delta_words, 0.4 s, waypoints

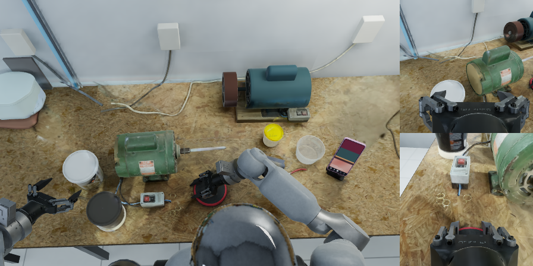R -52 1196 396, -71 71 -7, -10 0 99, 45. L -420 930 332, 28 60 75, 93 1 -36, 102. Camera 1210, -2 88 48, 100 2 0

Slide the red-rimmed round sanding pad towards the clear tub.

R right 43 up 1 away 5 tipaway 0 close 1
